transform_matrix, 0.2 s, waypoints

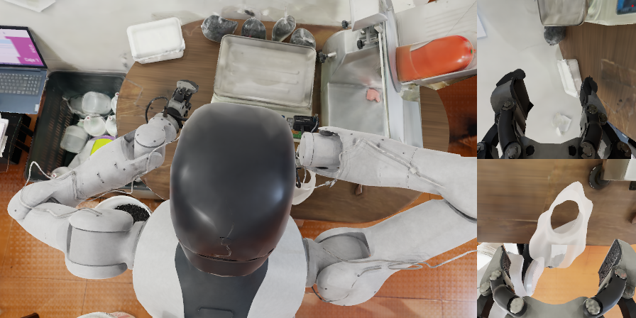R 287 -199 182, 17 2 -99, 5 -100 -1, 120. L 461 158 222, 86 -24 -45, -43 13 -89, 67. Camera -33 -24 1198, 30 2 -95, 9 -100 1
right matrix: 0.984 0.051 0.171 0.287 0.049 -0.999 0.017 -0.199 0.171 -0.008 -0.985 0.182; gripper: 0.120
left matrix: -0.274 -0.433 0.859 0.461 -0.962 0.130 -0.241 0.158 -0.007 -0.892 -0.452 0.222; gripper: 0.067

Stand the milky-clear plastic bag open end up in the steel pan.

right matrix: 0.987 0.041 0.158 0.280 0.039 -0.999 0.015 -0.201 0.159 -0.008 -0.987 0.154
left matrix: -0.274 -0.448 0.851 0.459 -0.962 0.127 -0.242 0.159 0.000 -0.885 -0.466 0.216; gripper: 0.066
